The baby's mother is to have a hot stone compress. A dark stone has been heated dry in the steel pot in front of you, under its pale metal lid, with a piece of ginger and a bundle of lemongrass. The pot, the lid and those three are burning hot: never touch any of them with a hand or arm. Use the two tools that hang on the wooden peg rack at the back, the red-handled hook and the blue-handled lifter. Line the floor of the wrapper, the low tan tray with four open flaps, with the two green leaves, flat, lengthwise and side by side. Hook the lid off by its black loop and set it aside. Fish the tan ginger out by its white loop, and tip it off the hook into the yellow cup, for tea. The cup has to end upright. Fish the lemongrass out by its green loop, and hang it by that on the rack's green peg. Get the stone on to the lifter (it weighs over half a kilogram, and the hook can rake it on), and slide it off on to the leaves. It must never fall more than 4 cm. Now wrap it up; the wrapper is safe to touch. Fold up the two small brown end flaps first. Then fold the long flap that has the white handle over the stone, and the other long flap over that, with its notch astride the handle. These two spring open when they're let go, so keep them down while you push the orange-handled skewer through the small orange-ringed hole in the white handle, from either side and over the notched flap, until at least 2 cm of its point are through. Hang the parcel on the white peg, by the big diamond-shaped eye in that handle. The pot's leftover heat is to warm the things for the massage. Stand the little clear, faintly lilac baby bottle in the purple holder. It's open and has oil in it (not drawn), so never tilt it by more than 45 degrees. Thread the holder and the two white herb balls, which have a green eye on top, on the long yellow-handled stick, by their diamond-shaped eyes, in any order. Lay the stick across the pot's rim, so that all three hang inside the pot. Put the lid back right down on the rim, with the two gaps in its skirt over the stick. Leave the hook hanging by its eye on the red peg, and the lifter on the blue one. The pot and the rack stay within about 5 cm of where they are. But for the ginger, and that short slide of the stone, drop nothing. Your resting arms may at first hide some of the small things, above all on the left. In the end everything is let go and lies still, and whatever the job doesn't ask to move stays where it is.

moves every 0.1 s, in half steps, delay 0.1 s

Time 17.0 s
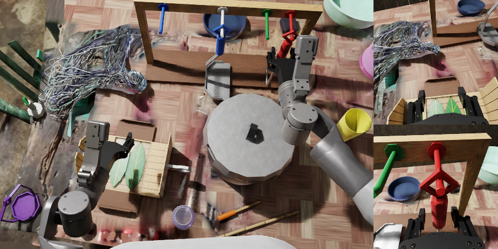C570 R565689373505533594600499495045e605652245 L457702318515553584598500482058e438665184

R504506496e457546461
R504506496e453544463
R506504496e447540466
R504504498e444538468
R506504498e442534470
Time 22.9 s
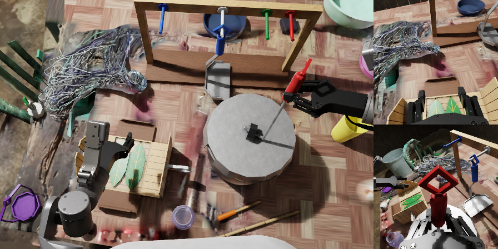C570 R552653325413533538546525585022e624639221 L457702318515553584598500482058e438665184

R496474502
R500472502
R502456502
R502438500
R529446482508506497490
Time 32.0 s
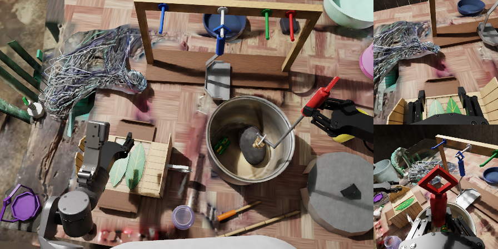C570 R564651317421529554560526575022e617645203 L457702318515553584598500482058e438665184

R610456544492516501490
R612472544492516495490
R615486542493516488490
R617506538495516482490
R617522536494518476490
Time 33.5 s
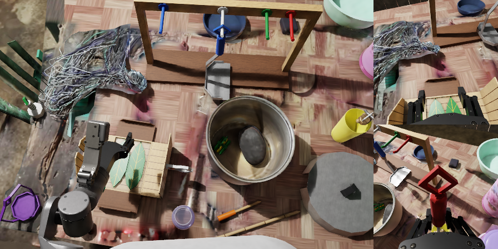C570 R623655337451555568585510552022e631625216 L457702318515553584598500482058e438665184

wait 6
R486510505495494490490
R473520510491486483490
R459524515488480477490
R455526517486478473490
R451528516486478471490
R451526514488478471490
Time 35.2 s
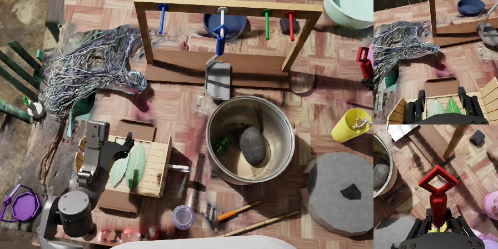C570 R604671341467587537563491577022e630619237 L457702318515553584598500482058e438665184

R441542512486480473490e477496564
R443548512484484473490e473490570
R453550513484486469490
R451552512482486471490
R447552510482488473490
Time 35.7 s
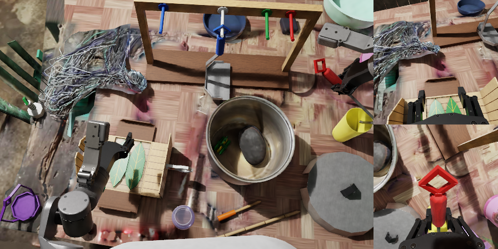C570 R592684344488597520548488587022e623620254 L457702318515553584598500482058e438665184

R461540509486490479490e460484561
R468530506489492485490e469476548
R492510507495496488490
R492502505
hold
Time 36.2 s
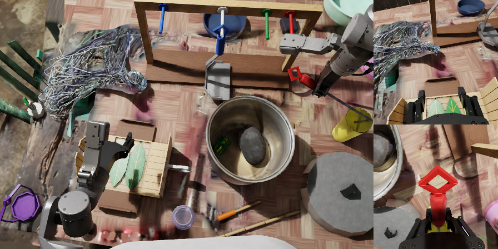C570 R585692345502599510541490591022e615618266 L457702318515553584598500482058e438665184

hold
hold
hold
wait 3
R508478497505504508490
R518458495509506515490
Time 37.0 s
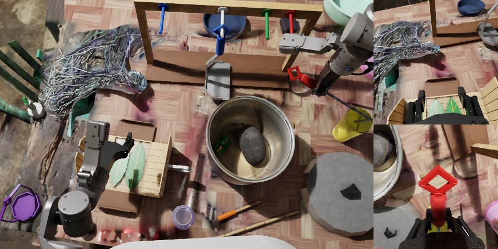C570 R585691345501599511541490591022e616617265 L457702318515553584598500482058e438665184

R530442496513506519490
R530438494514506521490e546466448
R521430490524500524490e557464426
R519422487536492523490
R483414457538490529490
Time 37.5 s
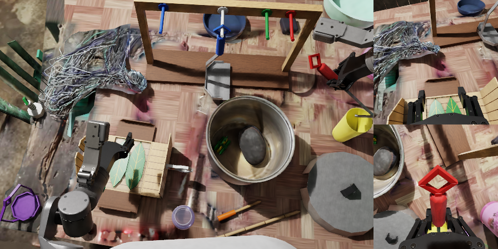C570 R589675344481595526544484588022e627611251 L457702318515553584598500482058e438665184

R453410433539488533490
R428422423533490534490
R416436422525494534490
R396460423517498543490
R388480426514502549490
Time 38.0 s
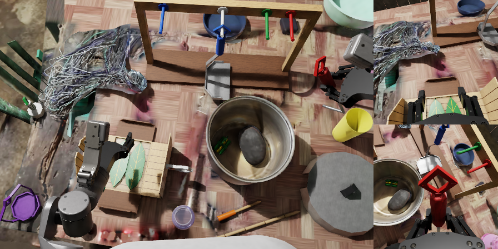C570 R571653329449569551546473584022e636598224 L457702318515553584598500482058e438665184

R391530434506508550490
R393566442498512550490
R412604452489514545490
R431622463487514541490
R462616477488512529490
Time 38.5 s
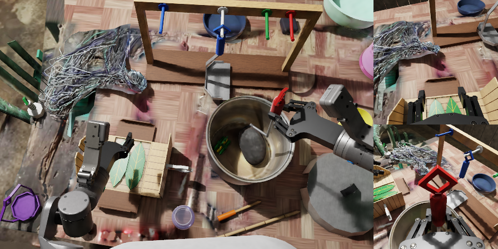C570 R545664317430539560562493578022e636598222 L457702318515553584598500482058e438665184

R479604484489510519490
R493586492495508508490
R497580490
R502560494
R500546496
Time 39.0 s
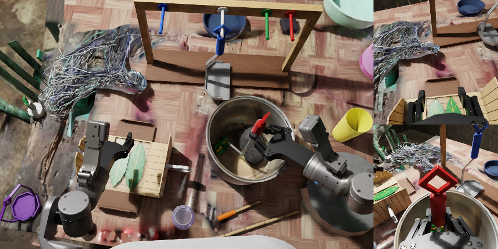C570 R541686314429534562567504574022e634613230 L457702318515553584598500482058e438665184

R502524498e496522496
R502510498e497512492
hold
hold
hold
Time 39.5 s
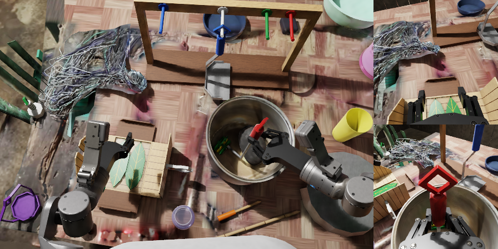C570 R541691314430534562567505574022e633617230 L457702318515553584598500482058e438665184

hold
R494498504500498502490
R490496507
R483496517500498502490
R478496524
R476494526
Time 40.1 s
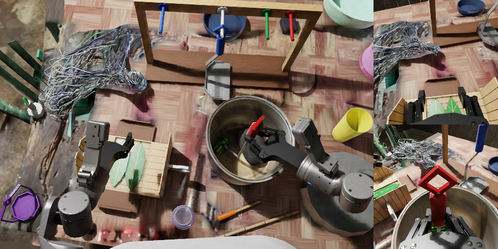C570 R538691315428534561566505575022e632619231 L457702318515553584598500482058e438665184

R476494526
R485482517
R495472510
R500466504
R502466504
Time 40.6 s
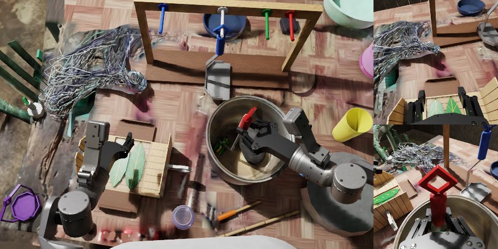C570 R534687319428533561566506575022e632620233 L457702318515553584598500482058e438665184

R504454502
R506440502
R513422507494504498490
R521410514486504499490
R528390530486508499490
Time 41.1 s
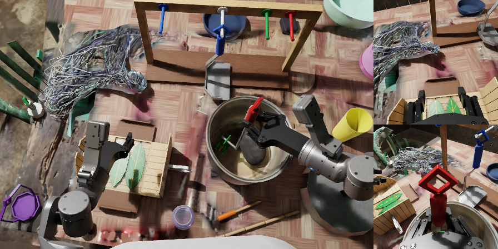C570 R536675319429537560567510573022e634612230 L457702318515553584598500482058e438665184

R535382544488514497490
R536378554492518497490
R538382559494522498490
R539384563498526500490
R541386565502528500490
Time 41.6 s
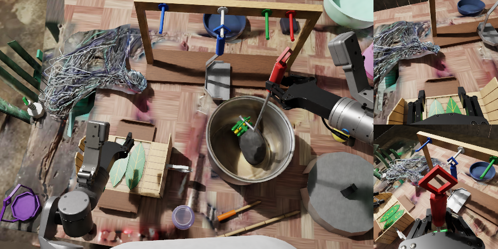C570 R546648331440546565578518560022e636601227 L457702318515553584598500482058e438665184

R543388565504530504490
R547388565506534506490
R544404555512540505490
R537414545518544505490
R514452525516536505490
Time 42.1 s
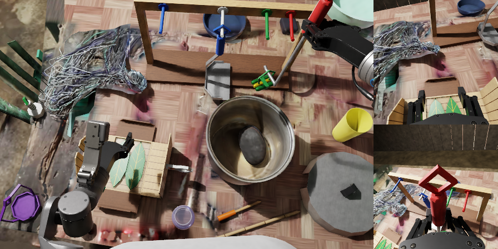C570 R559621347467540586594518527022e635604231 L457702318515553584598500482058e438665184

R499476516516528503490
R493496519508518501490e485546541
R490504523502512502490e481546544
R497502518500508502490
R498500506
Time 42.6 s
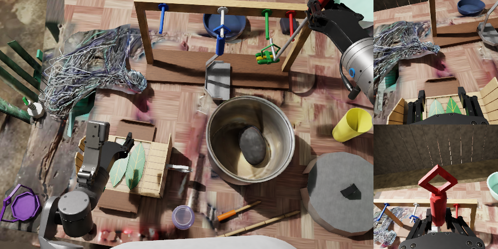C570 R559618352482533593597518513022e632611239 L457702318515553584598500482058e438665184

hold
hold
hold
hold
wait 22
R499500512500508498490
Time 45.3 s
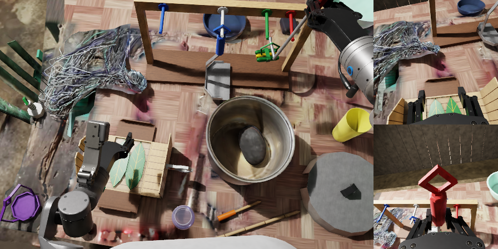C570 R559618353482532593598518512022e631613242 L457702318515553584598500482058e438665184

R496500526500516498490
R487500535500516500490
R489500541500514500490
R491500541502512500490
R495500540502512500490
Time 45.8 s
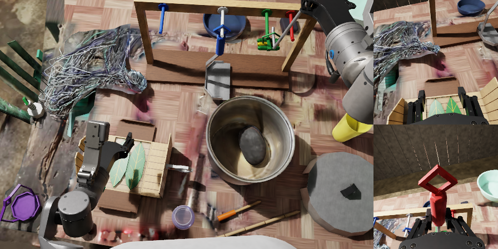C570 R560619361496533594599517499022e625618251 L457702318515553584598500482058e438665184

R500514524500506500490
R505526508
R504536500
R500540500
R490538499
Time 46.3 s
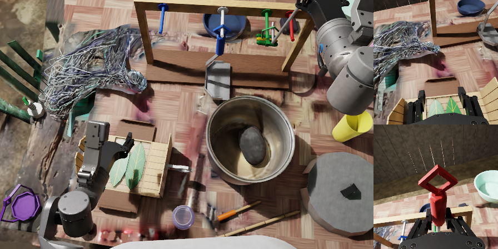C570 R560624365500532595598517495022e623621253 L457702318515553584598500482058e438665184

R484536497
R482524477498492500490
R489512459498486500490
R497502458500486500490
R499502464500488500490
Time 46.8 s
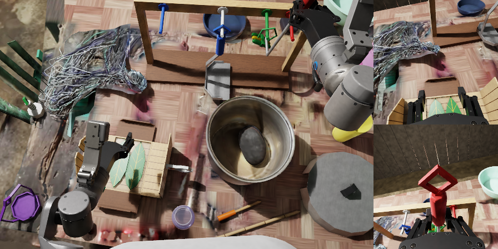C570 R558629360494533594599517500022e625621250 L457702318515553584598500482058e438665184

R499502480500492500490
R499502492
R496500498
R496500498
R496498498
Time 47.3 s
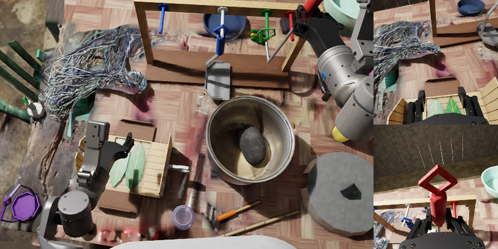C570 R558629357490533594599517504022e628618245 L457702318515553584598500482058e438665184

R496498498
R496500498
hold
hold
hold
hold
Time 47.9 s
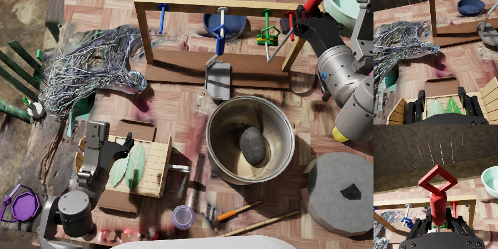C570 R558629356490533594598517504022e628618245 L457702318515553584598500482058e438665184

hold
hold
hold
hold
hold
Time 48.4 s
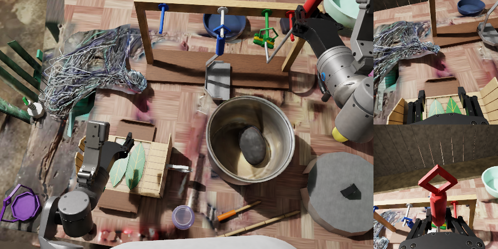C570 R558629356490533594598517505022e628618245 L457702318515553584598500482058e438665184

hold
hold
hold
hold
hold
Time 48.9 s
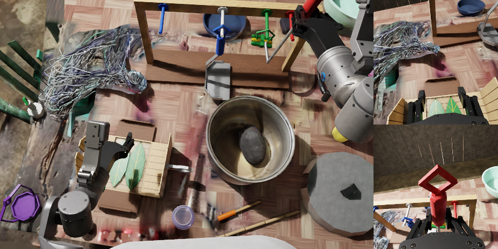C570 R558629356490532594598517505022e628618245 L457702318515553584598500482058e438665184

hold
hold
hold
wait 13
R500504476500488500490 L500500500500500500492
R502508450500476500490 L500500500500500500492
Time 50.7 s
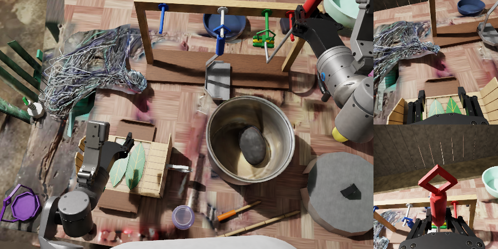C570 R557629355488532594598517507022e629617244 L457702318515553584598500482057e438665184

R509516455496460494490 L500500500500500500495
R502518470493448488490
R500534470495448482490
R485548461497446480490
R470574448497444482490 L521494518502498500500
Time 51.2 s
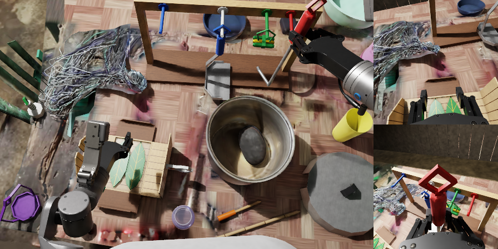C570 R553634344451537579586510549022e635604229 L457702318515553584598500482051e439666185

R464584445501444482490 L543488535504496500500
R460596445505444486490 L581476562508494497500
R454594449507444491490 L604472581510494497500
R459596457510444493490 L621466591512496495500e549530597
R461590467512444497490 L621466593512496495500e542522603
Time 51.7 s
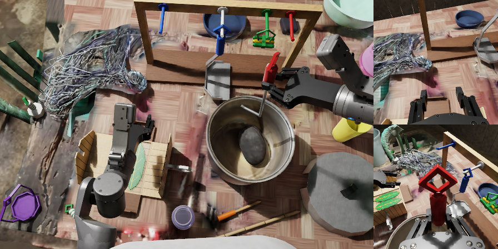C570 R541655329422543545548495588022e634610233 L473698331510549587599500488051e450671196

R472586480514446497490 L623462591514500497500
R479580491518448497490 L625460589516500497500
R494574506514460497490e454568556 L623462585518500497500
R503574512508470497490e452560550 L624462579518502497500e535488600
R507558514502482500490 L609466566518506499500e513488593
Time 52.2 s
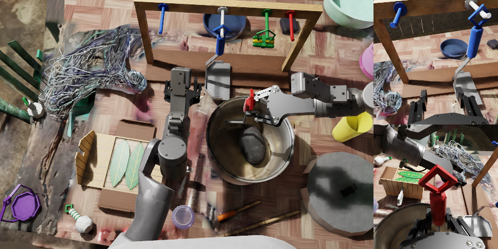C570 R535676324410542510502481598022e625626246 L503690353510536593600498490051e463672219

R505546512500488500490 L594464555520510503500
R503522508 L565476537514508501500
R502506506 L546482525510506499500e489490547
R502498504 L519492513e484494531
L504494506
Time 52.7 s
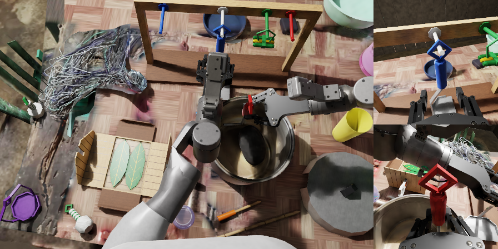C570 R536684325410542503494481598022e619632252 L522684364515525596599499485051e465669235

hold
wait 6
R500520502 L500500500500500500493
R498538506 L500500500500500500493
R500550504498502498490 L500500500500500500495e477498520
R502550504 Le470496526
